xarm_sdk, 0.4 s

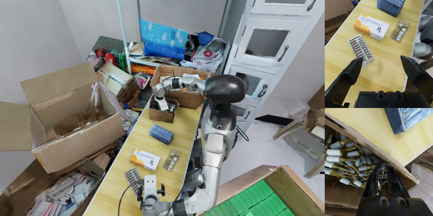R 347 -189 89, 8 10 -99, 73 67 13, 16. L 214 285 115, 24 -68 -69, -94 -35 2, 82. Camera 92 515 920, 21 -65 -74, -95 -31 0
right.set_servo_cartesian([347.4, -188.9, 89.4, 172.8, -1.4, 132.8])
right.set_gripper_position(168)
left.set_servo_cartesian([214.0, 285.3, 114.6, 178.3, -46.2, -68.1])
left.set_gripper_position(846)

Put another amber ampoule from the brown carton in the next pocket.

right.set_servo_cartesian([345.3, -191.3, 86.6, 173.7, -1.0, 133.0])
right.set_gripper_position(178)
left.set_servo_cartesian([213.9, 285.3, 114.4, 178.3, -46.2, -68.0])
left.set_gripper_position(850)
